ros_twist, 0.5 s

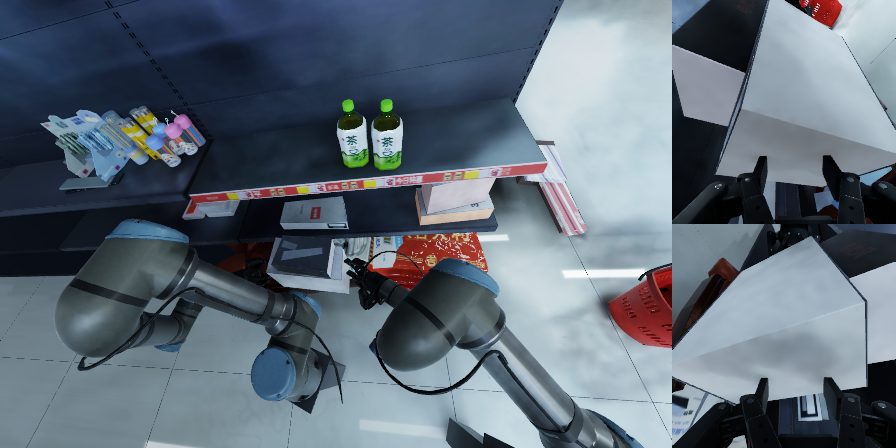R 389 286 622, 26 93 -25, 36 14 92, 61. L 292 582 622, 76 -58 -31, -45 -12 -89, 60. Camera 121 39 1493, 42 35 -84, 38 -90 -19

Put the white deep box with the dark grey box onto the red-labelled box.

right_twist: {linear: {x: 0.023, y: 0.010, z: 0.032}, angular: {x: 0.00, y: 0.01, z: 0.03}}
right_gripper: {position: 0.060}
left_twist: {linear: {x: 0.015, y: 0.008, z: 0.031}, angular: {x: 0.01, y: 0.00, z: 0.04}}
left_gripper: {position: 0.060}
